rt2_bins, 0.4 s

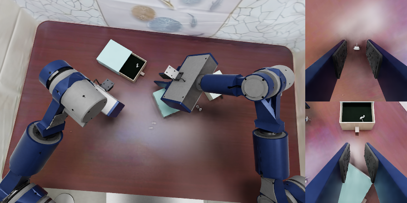R 477 -15 71, 32 48 -82, 83 -55 0, 23. L 421 167 36, 6 -5 -100, -61 -79 0, 31. Camera 306 43 607, 18 -5 -98, -4 -100 4

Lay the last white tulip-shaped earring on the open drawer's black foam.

0 128 128 128 128 128 128 190 128 128 123 128 128 128 161
